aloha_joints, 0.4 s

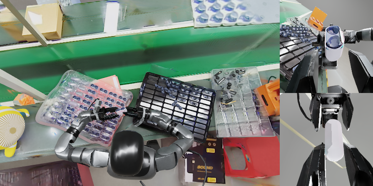R joints -41 -43 58 -8 -94 6 -40, 228 54 231, 9 96 26, -84 -7 54, 23. L joints -16 81 -30 -11 -92 5 -62, 221 96 224, 15 -98 10, -83 -7 55, 40. Camera 42 -28 1139, 30 1 -95, 3 -100 0
[-0.278, 1.421, -0.523, -0.184, -1.608, 0.089, -1.088, 0.50, -0.708, -0.751, 1.004, -0.142, -1.634, 0.103, -0.700, 0.29]

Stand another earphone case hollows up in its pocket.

[-0.547, 1.593, -0.479, -0.144, -1.343, 0.274, -1.230, 0.50, -1.005, -0.976, 1.028, -0.343, -1.655, -0.186, -0.459, 0.13]
